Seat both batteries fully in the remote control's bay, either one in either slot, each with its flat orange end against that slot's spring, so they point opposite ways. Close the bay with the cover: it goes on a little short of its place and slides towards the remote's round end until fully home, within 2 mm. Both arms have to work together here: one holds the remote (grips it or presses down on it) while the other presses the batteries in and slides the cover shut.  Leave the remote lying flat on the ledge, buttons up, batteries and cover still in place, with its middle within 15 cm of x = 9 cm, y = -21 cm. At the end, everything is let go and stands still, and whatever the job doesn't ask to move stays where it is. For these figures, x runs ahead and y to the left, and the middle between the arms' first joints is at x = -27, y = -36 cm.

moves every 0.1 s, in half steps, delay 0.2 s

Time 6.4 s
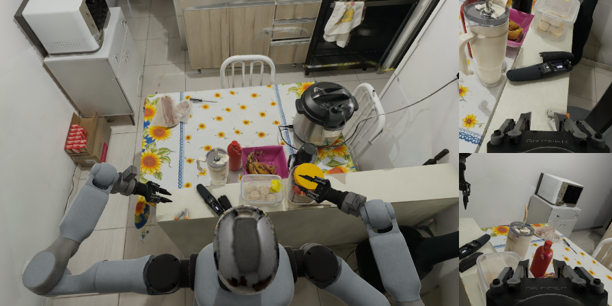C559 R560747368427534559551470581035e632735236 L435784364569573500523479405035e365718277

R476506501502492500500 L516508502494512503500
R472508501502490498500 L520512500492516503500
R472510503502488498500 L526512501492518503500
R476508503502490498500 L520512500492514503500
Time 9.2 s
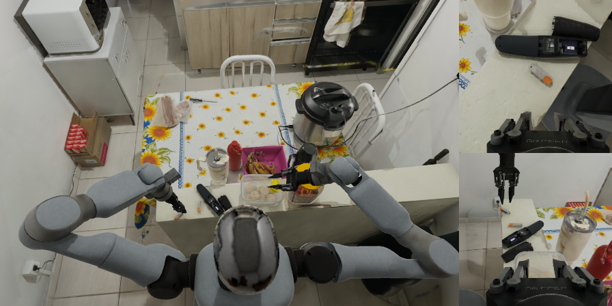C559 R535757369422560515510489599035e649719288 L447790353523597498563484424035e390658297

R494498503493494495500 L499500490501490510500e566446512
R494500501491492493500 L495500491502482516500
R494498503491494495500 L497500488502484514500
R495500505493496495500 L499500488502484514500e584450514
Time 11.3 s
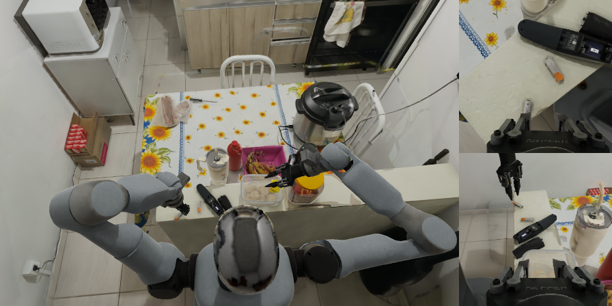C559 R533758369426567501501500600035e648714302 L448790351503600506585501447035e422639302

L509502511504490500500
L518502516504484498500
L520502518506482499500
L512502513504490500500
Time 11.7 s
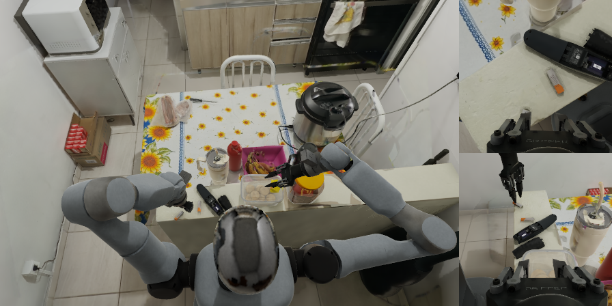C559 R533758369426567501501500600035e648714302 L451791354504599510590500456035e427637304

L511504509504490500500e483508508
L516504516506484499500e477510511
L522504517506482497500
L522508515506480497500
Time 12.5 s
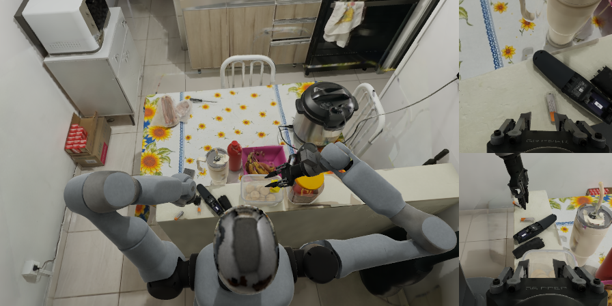C559 R533758369426567501501500600035e648714302 L457793362501598520598503481035e414649311

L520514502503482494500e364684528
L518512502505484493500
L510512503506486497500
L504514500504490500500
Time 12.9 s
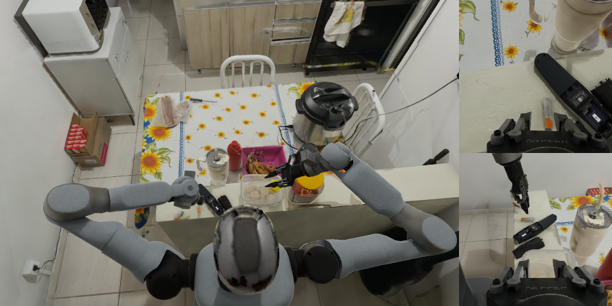C559 R533758369426567501501500600035e648714302 L459795363501597524600501494035e384677316

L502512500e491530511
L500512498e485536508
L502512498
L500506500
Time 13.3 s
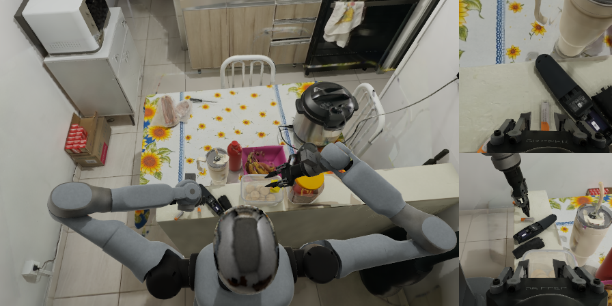C559 R533758369426567501501500600035e648714302 L460798364500597526600500500035e383681319

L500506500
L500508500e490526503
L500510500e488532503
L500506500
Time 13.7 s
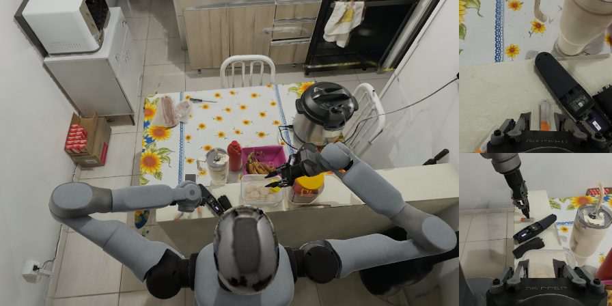C559 R533758369426567501501500600035e648714302 L460800363500597526600500500035e382685320

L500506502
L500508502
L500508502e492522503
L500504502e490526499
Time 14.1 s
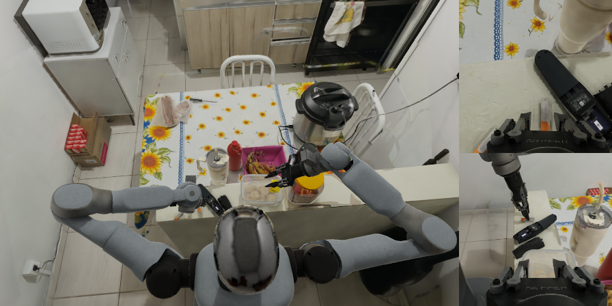C559 R533758369426567501501500600035e648714302 L460802363500597526600500500035e381688321

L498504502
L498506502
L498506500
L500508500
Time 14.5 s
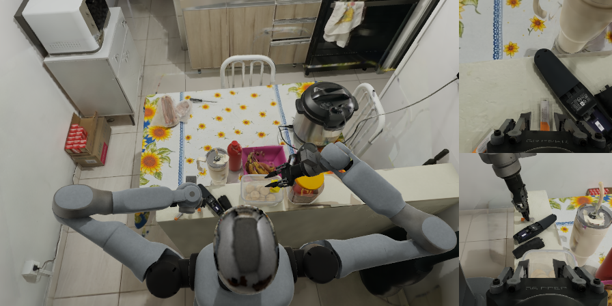C559 R533758369426567501501500600035e648714302 L460803363500597526600500500035e380692321

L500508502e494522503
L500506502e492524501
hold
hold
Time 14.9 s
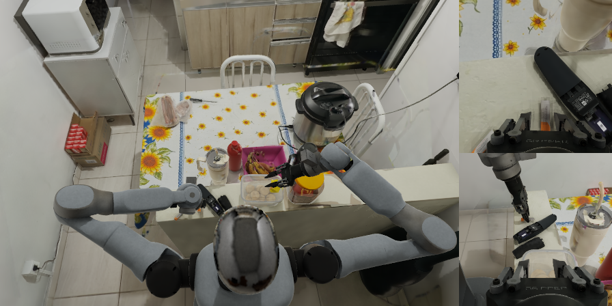C559 R533758369426567501501500600035e648714302 L460805363500597526600500500035e380694322

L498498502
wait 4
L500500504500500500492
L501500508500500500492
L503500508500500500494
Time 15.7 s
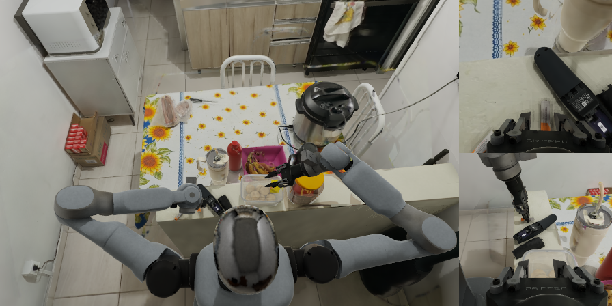C559 R533758369426567501501500600035e648714302 L460805364500597526600500500034e379695322

L505502505
L505502507498496500500e499516508
L505502505e497520506
L503500508
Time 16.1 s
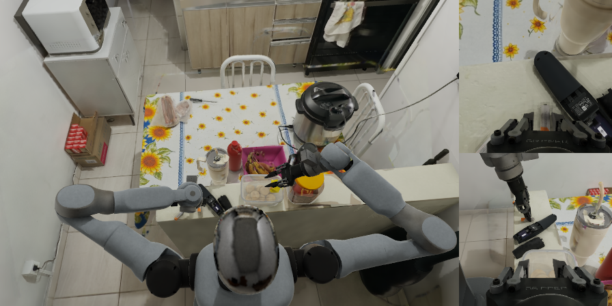C559 R533758369426567501501500600035e648714302 L461805365499597526600501500027e380695323

L503500508
L503502506
hold
Le496510497
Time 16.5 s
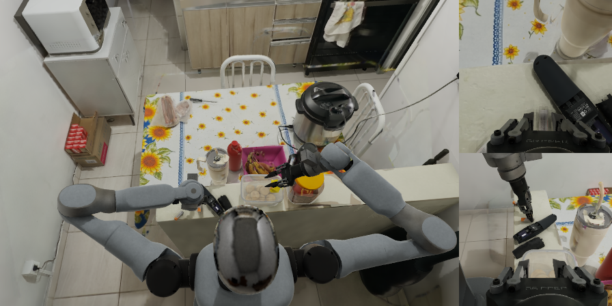C559 R533758369426567501501500600035e648714302 L461805367499597526600501501027e380697324

Le496510497
hold
hold
hold
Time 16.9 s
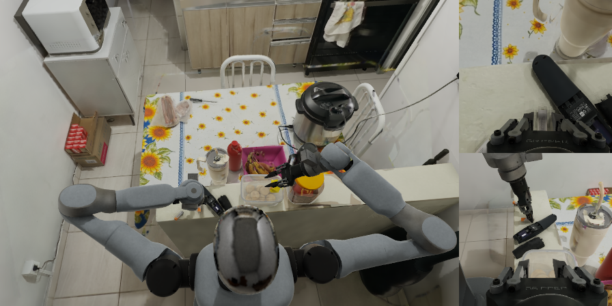C559 R533758369426567501501500600035e648714302 L461805367499597526600500501027e380698324

L500500500500500500479
L500500500500500500479
L498500498500500500487
L500500500500500500494
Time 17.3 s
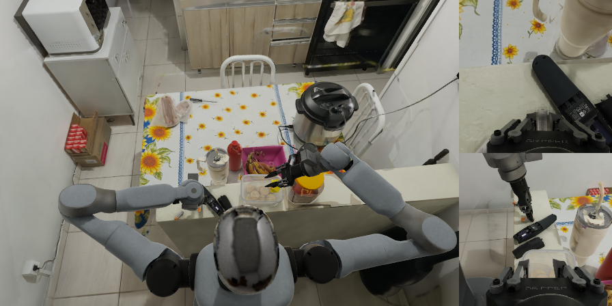C559 R533758369426567501501500600035e648714302 L461805367499597526600500501016e380698324

L500500500500500500494
L500500498500500500494
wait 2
L500498500
L500494500
L500492500
L500490502
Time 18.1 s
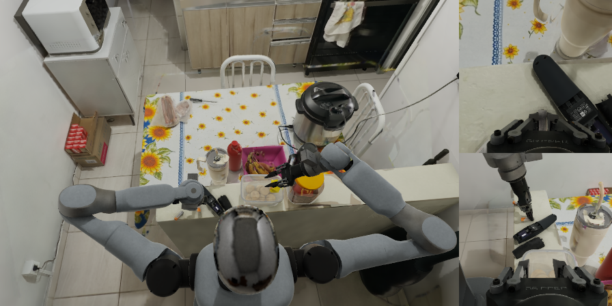C559 R533758369426567501501500600035e648714302 L461805367499597525600500502013e380699324

L500492500
L502492500e493510495
L502492500e493512495
L502494500
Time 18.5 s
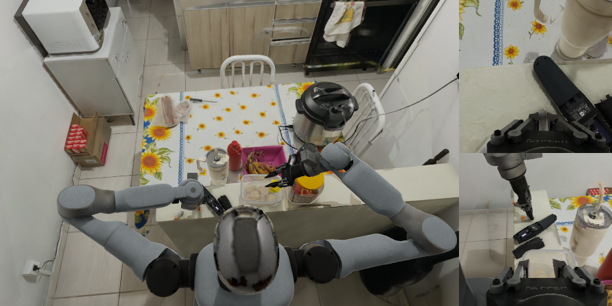C559 R533758369426567501501500600035e648714302 L461803367499597526600500502013e379698323

L500494500
L500492500
L500490500
L500492502
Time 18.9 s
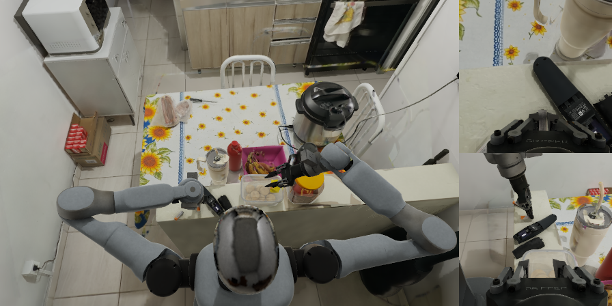C559 R533758369426567501501500600035e648714302 L461802367499597526600500502013e379700323

L500492500
L500492500
L502490502
L502490502
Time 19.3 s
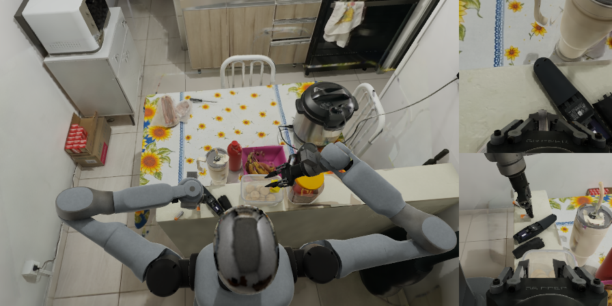C559 R533758369426567501501500600035e648714302 L461801367499597526600500502013e379699322

L500492502
L500492500
L500492500
L500490502
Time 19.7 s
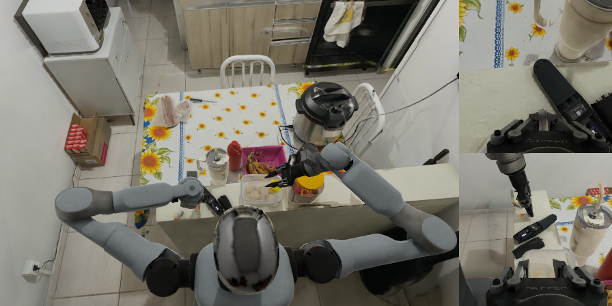C559 R533758369426567501501500600035e648714302 L461800367499597526600500502013e379699322

L500490502
L500492502
L500492502502508500490
L500492500502514498490
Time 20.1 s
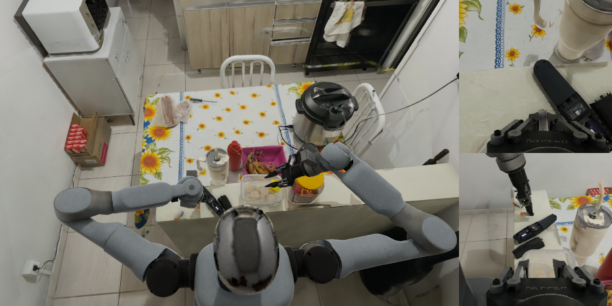C559 R533758369426567501501500600035e648714302 L461798367499597526600500502013e378698321

L504492500502526498490
L502492500502536498490
L502492500502536498490
L502492500502536498490
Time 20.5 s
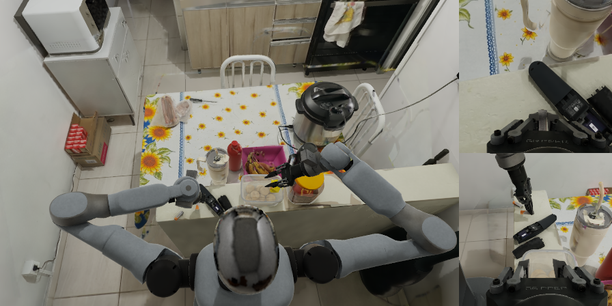C559 R533758369426567501501500600035e648714302 L461797367505596526598499482013e375700316

L502492500504538498490
L500492502504536498490
L502492500502536498490e538354481
L490490503502536502490e550354482
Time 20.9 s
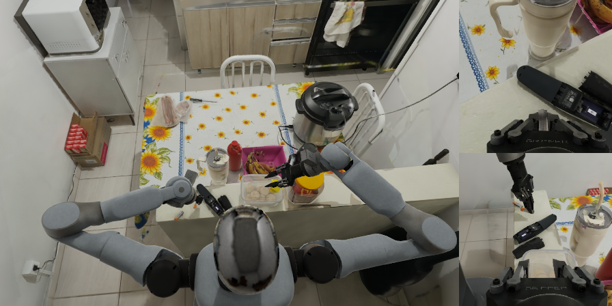C559 R533758369426567501501500600035e648714302 L462796366513596526591498459013e373699310

L486494502502536502490
L492494501502536500490
L494494501502536500490e525452491
L494492503502536502490e522462495
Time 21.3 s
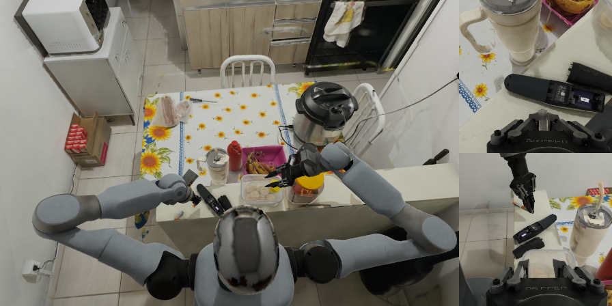C559 R533758369426567501501500600035e648714302 L463794366522595523575499434013e380677307

L496492502500534502490
L498492502502534502490
L498492502502536502490e531462506
L502492500500538502490e546446513
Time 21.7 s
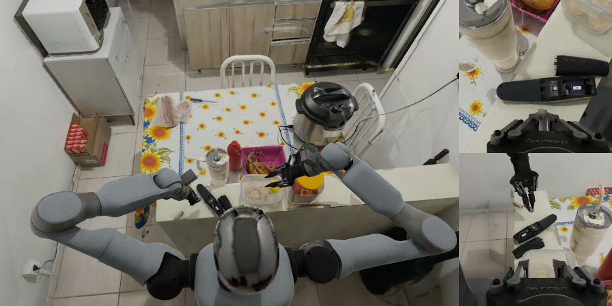C559 R533758369426567501501500600035e648714302 L462793366527595516551501414013e385669306

L494492503503536506490
L496494502503536506490
L502494500503536506490e547460519
L502496500501536506490e549460520
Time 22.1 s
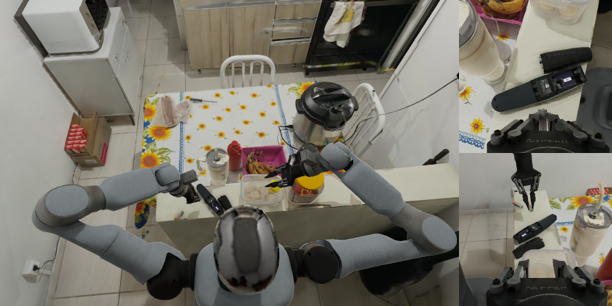C559 R533758369426567501501500600035e648714302 L463792365528595510528502404013e390663308

L498498498501536508490
L500498500503536508490
L506498497503536508490
L506498497501536508490
